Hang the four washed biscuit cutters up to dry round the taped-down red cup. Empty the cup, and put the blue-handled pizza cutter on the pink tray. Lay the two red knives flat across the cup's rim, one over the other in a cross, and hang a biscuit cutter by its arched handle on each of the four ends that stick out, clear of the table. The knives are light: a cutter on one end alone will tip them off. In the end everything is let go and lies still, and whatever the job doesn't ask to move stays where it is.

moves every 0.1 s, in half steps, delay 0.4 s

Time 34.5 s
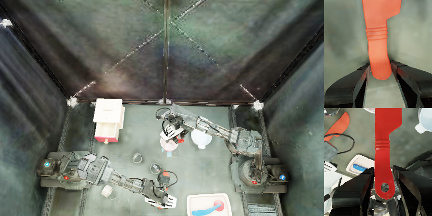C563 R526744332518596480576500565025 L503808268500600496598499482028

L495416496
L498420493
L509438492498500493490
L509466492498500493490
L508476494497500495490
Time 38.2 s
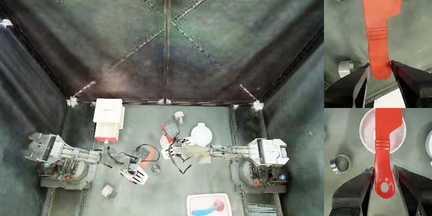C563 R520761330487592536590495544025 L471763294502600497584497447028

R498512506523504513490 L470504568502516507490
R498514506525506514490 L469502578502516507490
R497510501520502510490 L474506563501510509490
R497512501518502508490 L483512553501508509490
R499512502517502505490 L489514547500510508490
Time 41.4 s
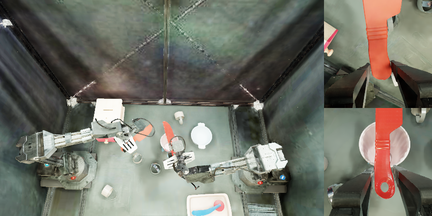C563 R519772330476568569594500533025 L460758328499600498567499426028

R500514500
R500506500
hold
hold
R498500499497500501520
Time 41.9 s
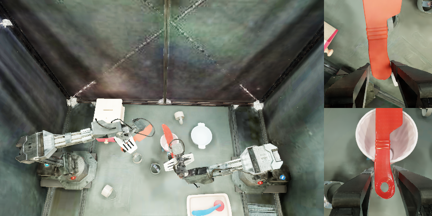C563 R519781330474568569593500536025 L460758328499600498567499426028

R500500500499500502520
R500502500500500500514
hold
hold
hold
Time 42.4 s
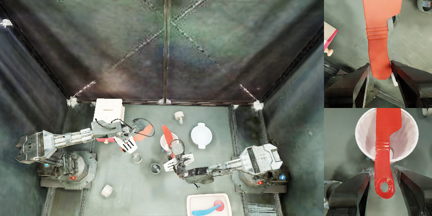C563 R519781329474568569593500536035 L460758328499600498567499426028

hold
R501470496
R503442490
R502420486
R502408482498500506500
R500432487496500505500
R498460493498500506500
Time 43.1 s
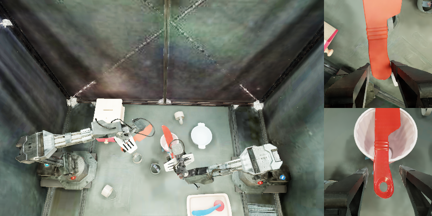C563 R519780329475568569593498536043 L460758328499600498567499426028

R497480497
R497484497
R496484499
R496484499
R496488499
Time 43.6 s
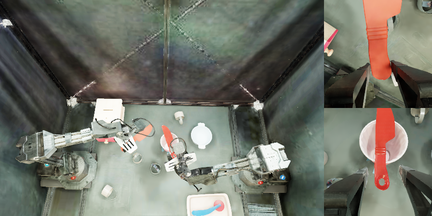C563 R520769327475568569593498536043 L460758328499600498567499426028

R496492499
R498496499
hold
hold
hold
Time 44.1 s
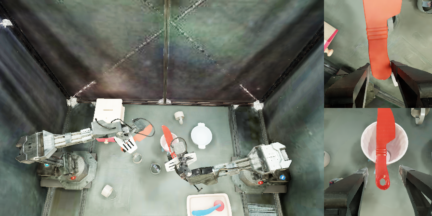C563 R520767327474568569593500536043 L460758328499600498567499426028

hold
R514504528492502498500
R528506551487504496500
R541512576481508494500
R534514559487508494500
R537518556485506493500
R539520556483504493500
R546520573480506492500
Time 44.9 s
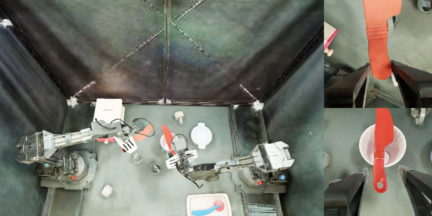C563 R521766331474571565593501536043 L460758328499600498567499426028

R537518556485506493500
R536518553485506493500 L525506506500508500490
R538520554483504493500 L553510512503514499490
R545522571482508492500 L571514516503518499490
R536518553485508495500 L550508509501514498490
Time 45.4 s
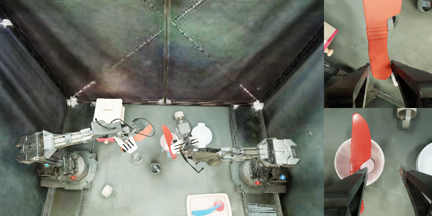C563 R529768347480579557595501532043 L460758328499600498567499426028

R532518552485506495500 L552508508501514498490
R533516554483504495500 L560510508501518498490
R541516571480508496500 L574514513501520498490
R529512555486508498500 L551506505501514498490
R528516553484508497500 L551506505501514498490
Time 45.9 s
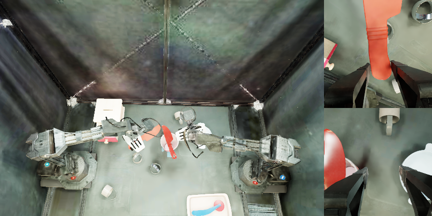C563 R536770357484585550595499531043 L470761331498600498561499420028

R527520555481504494500 L560508508501518498490
R539524571477508493500 L570510509503520499490
R529522553485508495500 L547504504503514499490
R526520550485508495500 L547502504501514498490
R526520552483504495500 L555502507501516498490
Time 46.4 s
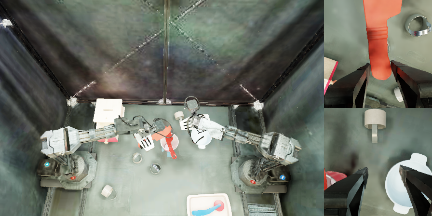C563 R543770370488591540596500530043 L483764335499600498550499413028

R531522560481506494500 L559504506501516498490
R531520554482508497500 L547502502501514498490
R516518530488506498500 L542498501501514496490
R503516511492502500500 L535498501501512496490
R499514504 L532496499501510496490
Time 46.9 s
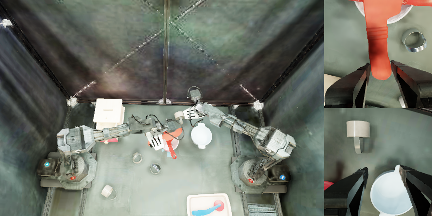C563 R549772381493595532596498527043 L494767338498600499541500409028

R499514502 L528494498501508498490
R499512502 L524492497501508498490
R500514500 L520490496501508498490
R501510503 L518490495501506496490
R501506503 L518490497501506496490
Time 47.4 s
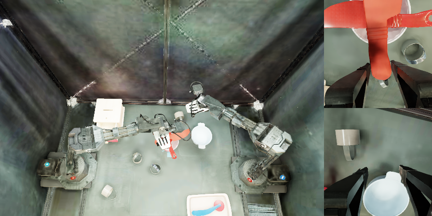C563 R552773386495596527597498525043 L502769340498600499535500406028

L518490497501506496490
L512488495
L506488494
L504486493
L502486492
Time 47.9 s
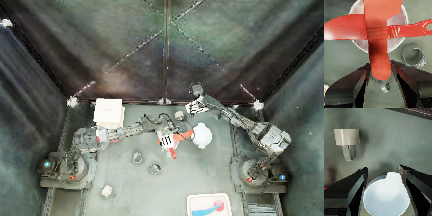C563 R552774386495597526597499524043 L506770341498600499531500405028

L503486490
L502486492
L502486492
L501488496
L501488498
L500488500
L500490500
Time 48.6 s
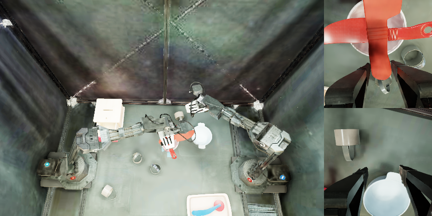C563 R552774386495597526597499524043 L507770340499600499530500405028

L500494500
hold
hold
hold
hold
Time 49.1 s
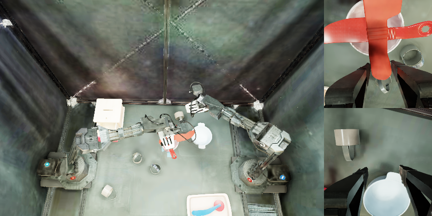C563 R552774386495597526597499524043 L507769340499600499530500404027

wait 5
L482510497
L466518496500498500490
L452524493500496500490
L448528492
L463534497
L480544502
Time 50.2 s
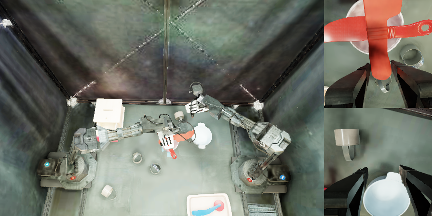C563 R552774386495597526597499524043 L505769339500600500530500404027

L492542506
L494538506
L494528505
L494522506
L492520504
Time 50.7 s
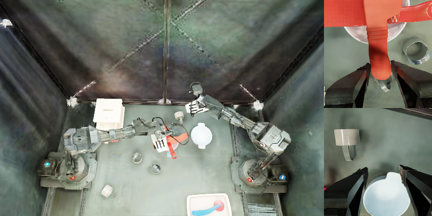C563 R552774386495597526597499524043 L499774338502600500530499405027

L492518504
L494518505499496504514
L494516506499496504513
L494516505499498504510
L495512503
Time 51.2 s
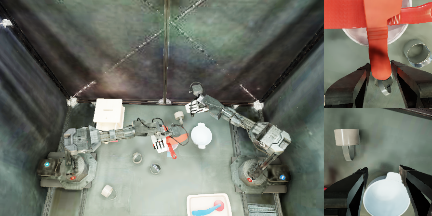C563 R552774386495597526597499524043 L499776338502600500530499405027

L497508501
L500506500
hold
L499472502
L500438500
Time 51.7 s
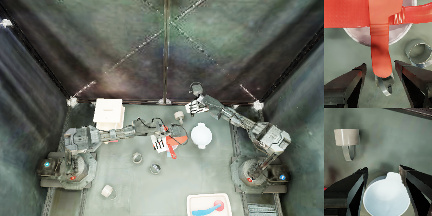C563 R552774386495597526597499524043 L499778338501600500530499405039

L502414501
L504402501
L504424501502500494500
L504450501502498492500
L504470501502500494500
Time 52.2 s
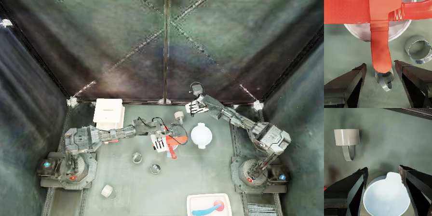C563 R552774386495597526597499524043 L498774338498600499531500405039

L504476501502500494500
L504476501502500494500
L504478501502500494500
L504482501
L502488501
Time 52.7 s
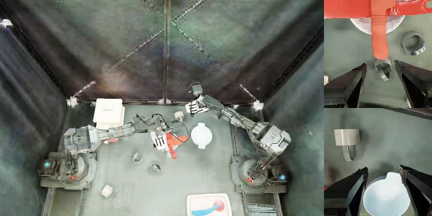C563 R552774386495597526597499524043 L498766338498600499531500405039

L502494501
hold
hold
hold
hold
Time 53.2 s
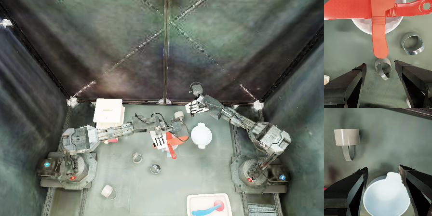C563 R552774386495597526597499524043 L498763339500600500531500405039

R485484481500496500500
R471468459500492500500
R457456443502486501500
R447446435505484504500 L480510477501508504507
R447448435505486506500 L462520455501516511507
R447452435505488506500 L450528438502522515500
R447460435503486505500 L447532427501528517506
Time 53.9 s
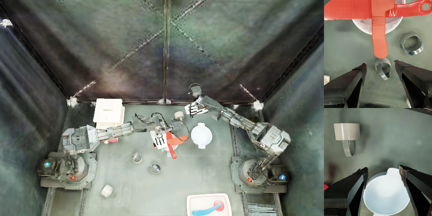C563 R550773381496597524596497528043 L499763339501600500531500405039

R444466430503486505500 L445532428501528517506
R444470430503486505500 L444532432501526517500
R444470430503486505500 L443534434500526519507
R445472428503486505500 L443534434500528519506
R446474431503486505500 L443536434502528520500
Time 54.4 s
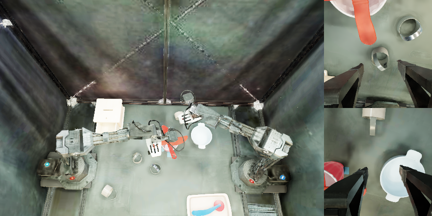C563 R541768369494597524593497537043 L491766329494600501521503402048

R445482428503486505500 L441534433502526520507
R445488428501486504500 L439536435502526520507
R445494428501486503500 L440534437502526520500
R445498428501486503500 L438534437502526520500
R446500426501486503500 L439534435502526521500
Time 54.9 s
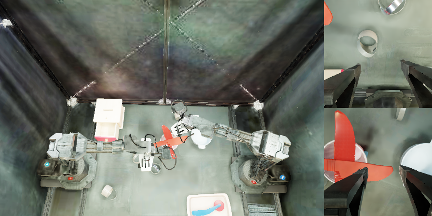C563 R530765354490597524589498546043 L480771316483598505503505400056

R446502426499486502500 L439536435502526521500
R446502426499486502500 L436536436502526521500
R447504427499488502500 L434536435502526520500
R447504427501488503500 L436534436502526520500
R447510429501486503500 L436536438504524522500
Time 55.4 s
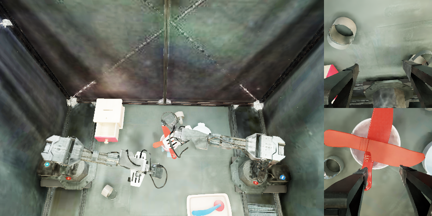C563 R519765337487597523583498556043 L468777301473596511483506402061

R449514429501486503500 L435534440504524522500
R451514434501488504500 L438536443504522522500
R464508453501490504500 L451532462505516518500
R470508461499492504500 L457530470505512516500
R473508466499494504500 L460528475505510516500
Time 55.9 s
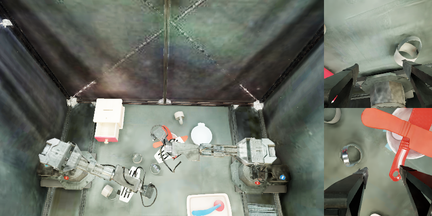C563 R510769324486597521578497563043 L458781289467593516466504406061

R474510469499494504500 L462528475503512516500
R475506467501494504500 L463526478504512514500
R478504470501494504500 L467522484504510514500
R482502476 L471522487505508512500
R483500480 L472522489505506512500
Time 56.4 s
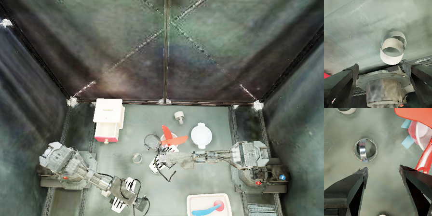C563 R504773316485597521574497567043 L451784280462590521456503410061

R483498480499498504500 L472520489505506512500
R483498480 L473520492505506512500
R485496481499496504500 L473520494505506512500
R488494484 L478518497505504510500
R490492486 L479516500505502510500
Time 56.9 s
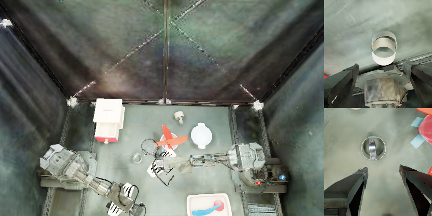C563 R501776312484597520572497569043 L448786276461589524451501413061

R491490489 L482514503503502509500
R491490489 L484514503503502509500
R493488489 L484514505504502508500
R493488489 L484514503504502508500
R495490490 L487510502502502507500
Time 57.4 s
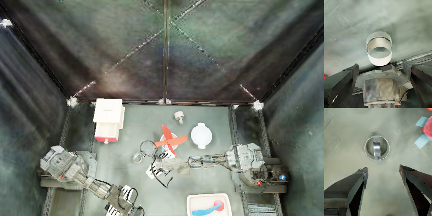C563 R500777311484597520571497570043 L446787274459588525449501414061

R497492495 L493506502
R497494497 L496504501
R497494501 L497502501
R499496502
hold
hold
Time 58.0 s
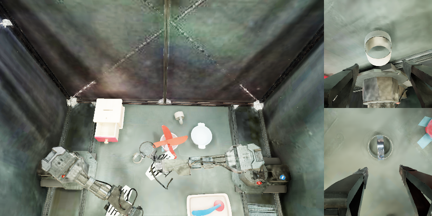C563 R499777309483597519571498571043 L444788275457586526449500414061

R497524503 L494528506503496499500
R492552506499500497500 L490556512505492497500
R491574510 L483570515506494495500
R492586512498500493500 L478570518503494497500
R497568516 L483548515
R502548515 L488530511
R505530510 L494512505
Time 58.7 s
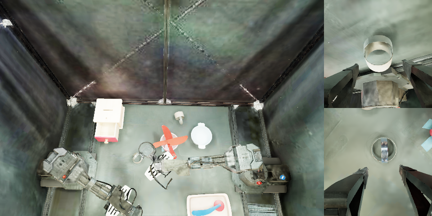C563 R497781309481596519570500572043 L442796276456586527450502413061

R508522509 L499506504
R508520507501500496492 L501502503503498499492
R508518507501500496492 L499502502503498499492
R508516509501502496484 L499502502503498499484
R508514507499502496484 L501502503503498499484
